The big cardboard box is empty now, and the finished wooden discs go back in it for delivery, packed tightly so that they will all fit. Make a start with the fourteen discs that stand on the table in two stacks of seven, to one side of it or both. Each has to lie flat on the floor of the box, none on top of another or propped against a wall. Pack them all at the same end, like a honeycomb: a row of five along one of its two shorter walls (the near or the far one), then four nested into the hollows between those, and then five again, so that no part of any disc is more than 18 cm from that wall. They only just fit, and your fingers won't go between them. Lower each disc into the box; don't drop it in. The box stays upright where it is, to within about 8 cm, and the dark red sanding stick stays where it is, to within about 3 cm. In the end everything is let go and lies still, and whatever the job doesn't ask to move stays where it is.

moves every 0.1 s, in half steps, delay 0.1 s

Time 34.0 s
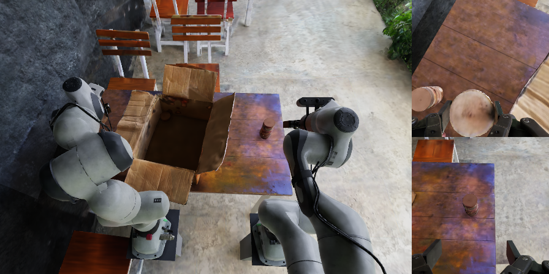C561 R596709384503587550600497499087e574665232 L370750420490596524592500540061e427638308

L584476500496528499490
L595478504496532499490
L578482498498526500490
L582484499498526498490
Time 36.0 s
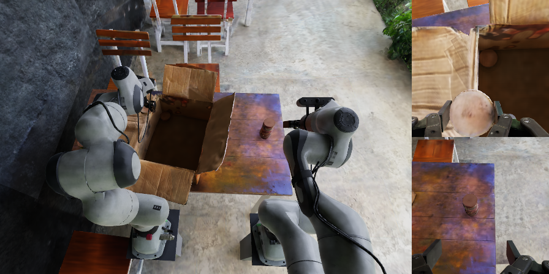C561 R596709384503587550600497499087e574665232 L426748431505597524597501476061e432637306

L579526511500526498490
L589532515501530496490
L571528513501522496490
L571534513502524498490
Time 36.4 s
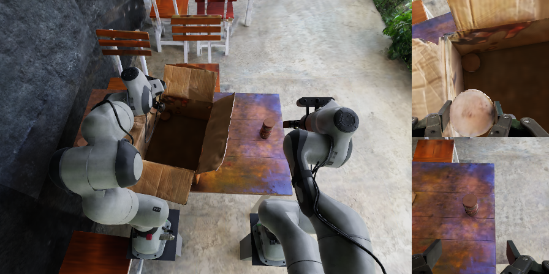C561 R596709384503587550600497499087e574665232 L437751432509597523593500463061e433637308

L573536514502526498490
L585542514502530498490
L569534511500522498490
L569540511500524498490
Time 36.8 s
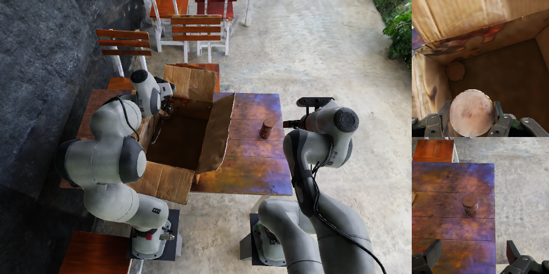C561 R596709384503587550600497499087e574665232 L449756433513597522586501449061e435638312

L569544513503526496490
L577550515503530496490
L561542514502522498490
L561550512500522498490
